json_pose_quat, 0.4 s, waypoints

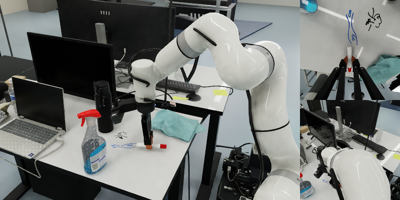R 545 -148 21, -7 -4 -100, 39 -92 1, 17. Camera 62 712 803, 43 -76 -49, -87 -49 0
{"arm": {"position": [0.545, -0.148, 0.021], "rotation": [0.011, 0.980, 0.196, -0.038], "gripper": 0.017}}

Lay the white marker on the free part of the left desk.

{"arm": {"position": [0.542, -0.150, 0.013], "rotation": [0.010, 0.980, 0.196, -0.039], "gripper": 0.000}}
